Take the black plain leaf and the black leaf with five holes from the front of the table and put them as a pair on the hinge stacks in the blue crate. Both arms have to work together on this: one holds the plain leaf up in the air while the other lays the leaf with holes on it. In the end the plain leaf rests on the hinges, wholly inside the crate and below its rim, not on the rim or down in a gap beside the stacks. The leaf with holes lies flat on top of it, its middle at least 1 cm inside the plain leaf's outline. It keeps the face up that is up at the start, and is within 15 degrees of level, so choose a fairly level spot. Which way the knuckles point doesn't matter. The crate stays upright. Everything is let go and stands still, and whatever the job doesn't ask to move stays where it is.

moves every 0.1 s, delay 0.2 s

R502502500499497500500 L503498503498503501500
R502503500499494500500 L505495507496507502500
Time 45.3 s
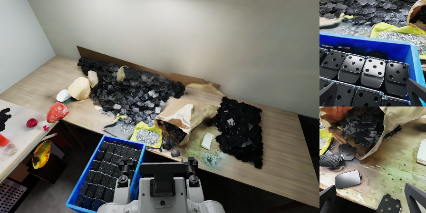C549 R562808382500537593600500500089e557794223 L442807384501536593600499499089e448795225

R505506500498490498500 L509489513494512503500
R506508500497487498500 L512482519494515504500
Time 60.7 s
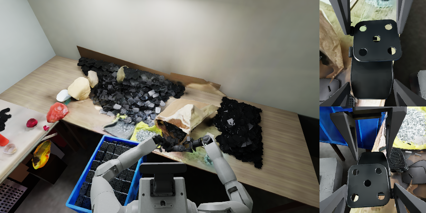C549 R554804403419558502505503600059e623776297 L540810404572570500497503400055e415773337

hold
hold
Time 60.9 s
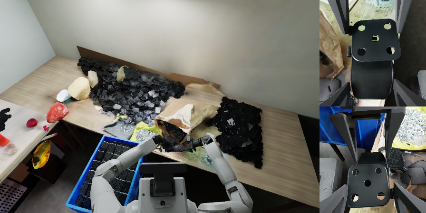C549 R554804403419558502505503600059e623776297 L540810404572570500497503400055e415773337

R499502500
R497504501
R496504501
R496505502
R495506501
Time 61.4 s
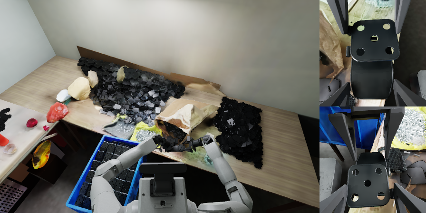C549 R553804404419558503505503600059e623776297 L540810404572570500497503400055e415773337

R496506501
R496506501
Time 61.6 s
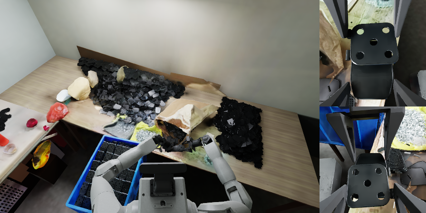C549 R553805404419558502505503600059e622777297 L540810404572570500497503400055e415773337

R496507502
R497505501
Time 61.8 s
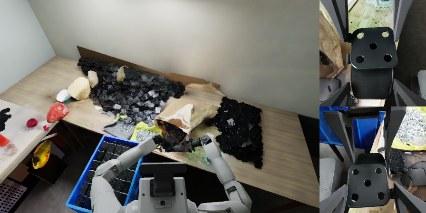C549 R552806404419558502505503600059e622777297 L540810404572570500497503400055e415773337

R498504500
R499505500
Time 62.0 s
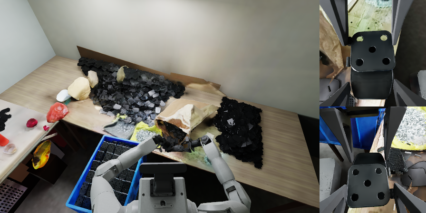C549 R551807404419558502505503600059e621777298 L540810404572570500497503400055e415773337

R500507500
R500508500
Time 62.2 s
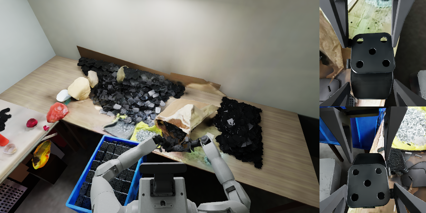C549 R551808404419558503505503600059e621778298 L540810404572570500497503400055e415773337

R500508499
R499508499
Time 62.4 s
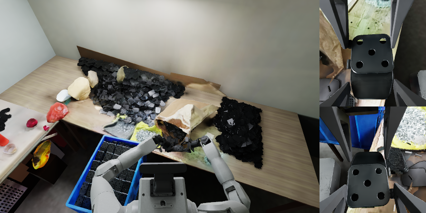C549 R551809405419558503505503600059e621778298 L540810404572570500497503400055e415773337

R499506499
R499504499
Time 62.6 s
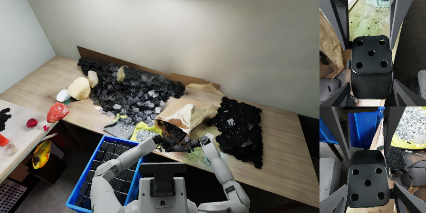C549 R551810405419558503505503600059e620778298 L540810404572570500497503400055e415773337

R500503499
R500503499
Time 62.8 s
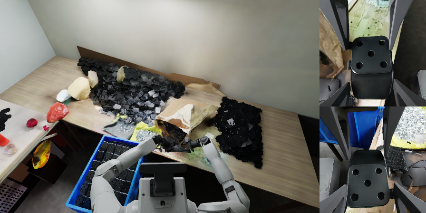C549 R551810405419558503505502600059e620778298 L539811404571570500497503400055e415773337

R499502499
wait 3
R500501500500500499517
R500501500500500500517
R500500500500499500515
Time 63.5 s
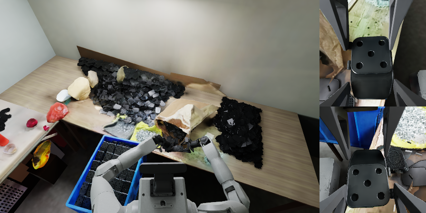C549 R551810405419558503505502600060e620778298 L539811404571570500497503400055e415773337

hold
hold
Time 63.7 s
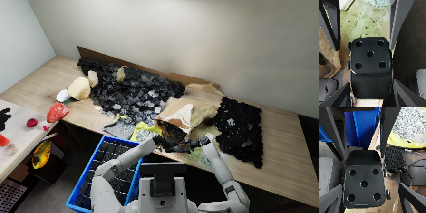C549 R551811405419558503505502600074e620778298 L540811403571570499496502400055e415773337

hold
hold
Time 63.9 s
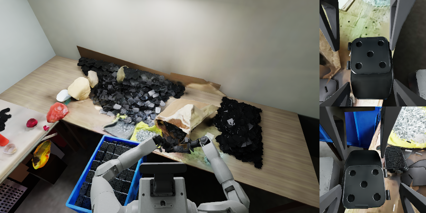C549 R551811405419558503505502600075e620778298 L540811403571570499496502400055e415773337

R505496499
R511491500
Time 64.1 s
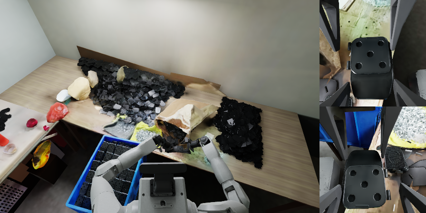C549 R551811405419558502505502600075e620778298 L540811403571570499497503400055e415773337

R522487500500501500506 L491502499
R534484500501501500506 L482502499
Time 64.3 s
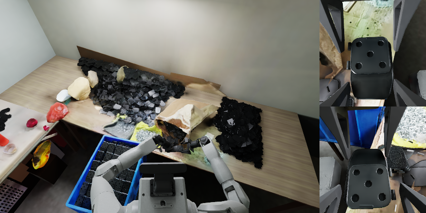C549 R551811404419558501504503600075e620778298 L540811404572570500497503400055e415773337

R532487500 L480502500
R531493498500500499511 L469504502
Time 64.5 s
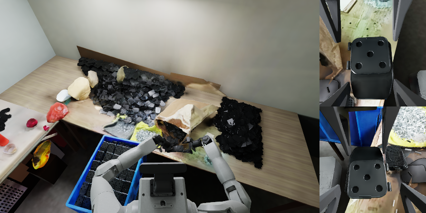C549 R556807405419558502504503600078e622776298 L539810403572569500496503400055e414773337

R533495498499500500511 L464503500
R537495498499501500506 L459503500
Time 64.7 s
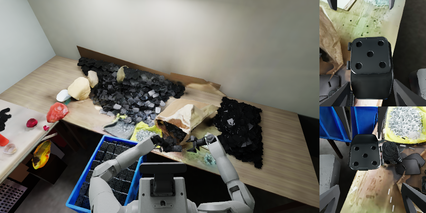C549 R563804405419558503504501600082e626774297 L535810403572569500496504400055e411773336

R525497500 L457504502500498501490
R511498500e510490499 L458504500
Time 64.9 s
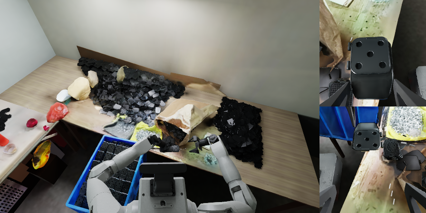C549 R568804404419558502504502600089e628772296 L528810403572569500496504400055e406772334

Re507492500 L460504498
L460504499
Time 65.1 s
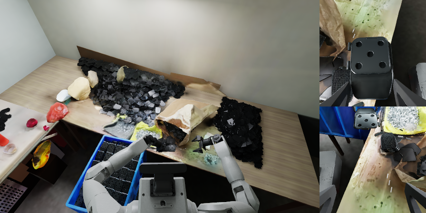C549 R574803405419559503505503600089e630770295 L521810404572569501497504400055e400770331

R501496502 L459503500500498501490e476496482
R501497502 L459503500e477497481
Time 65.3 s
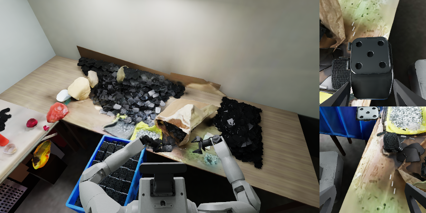C549 R573805403419559501505504600089e631769295 L513810403572569501497504400055e395769329

R501497501 L460506497
R501497501 L459506498
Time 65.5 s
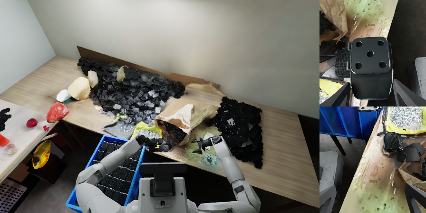C549 R573805403419559501505504600089e631769295 L506809404572569502499504400055e390768326

R501497501e506493501 L460504499
R500497501e506493501 L460503499499498501490
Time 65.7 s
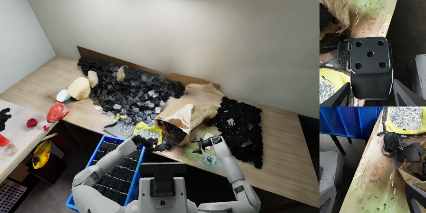C549 R573805403419559501505504600089e631769295 L498809404572569502499504400055e386767323

R502497501 L459501501
R502495503 L459503499
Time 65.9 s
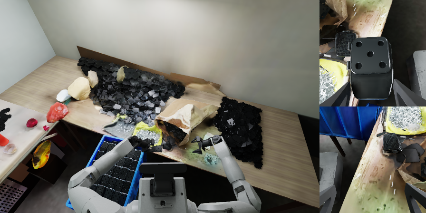C549 R573805403419558502505504600089e632768295 L491810404572569502499504400055e382765320

R501496502 L459505498
R500497502 L459504499
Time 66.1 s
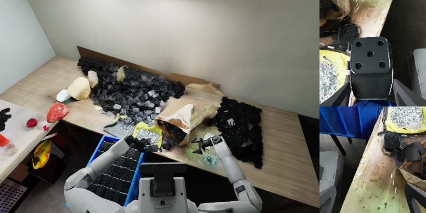C549 R573805403419559501505504600089e632768295 L484810404572569503500504400055e378762317

R500497502 L459503500499498501490
R500497502 L458503501e484493483
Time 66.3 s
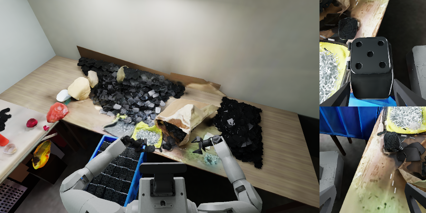C549 R573805403419559501505504600089e632768295 L477810403572569502499504400055e374760315

R500497501 L458504499e485493483
R500497501e505494501 L460506498
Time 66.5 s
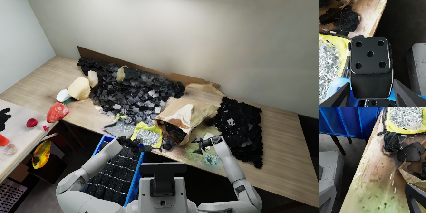C549 R573805403419559502505504600089e632768295 L469809404572569503501504400055e371758312

R501497501e505494501 L459505498
R502497501 L459504498499498501490
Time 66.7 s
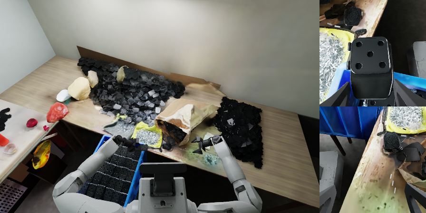C549 R573805403419558502505504600089e633767295 L462808405572569504501505400055e368757309

R502496502 L459504499
R501498501 L458503500
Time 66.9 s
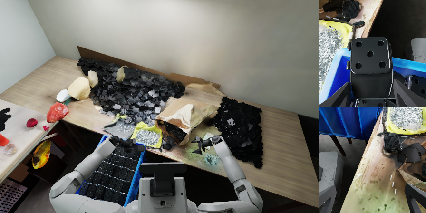C549 R573805403419558502505504600089e633767295 L455810404572569503501504400055e366754307

R501498501 L458503500
R500498501 L460503499500498501490
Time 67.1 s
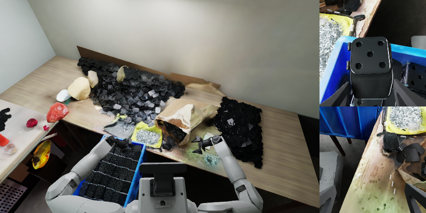C549 R573805404419558502505504600089e633766295 L447810404572569504502504400055e363752305

L460505499
L459507498
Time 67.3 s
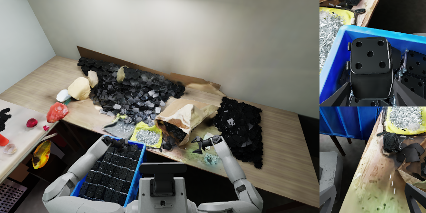C549 R573805404419558502505504600089e633766295 L440810404572569504502504400055e361750303

L462507499e495498491
L466512499e498502492
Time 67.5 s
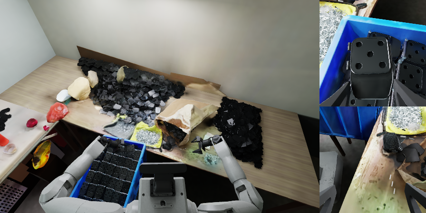C549 R573804404419558502505504600089e633766296 L433810404572569505503504400055e359748301

L471519497
L476522495
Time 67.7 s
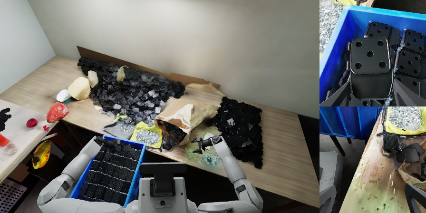C549 R573804404419558502505503600089e633766296 L425810405572569506503505400055e358747299

L485516495
L490512498
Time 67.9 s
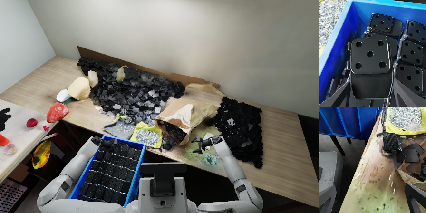C549 R573804404419558502505503600089e633766296 L420813405572569507504505400055e358748299

Re504496501 L491512498
Re504495501 L492513498
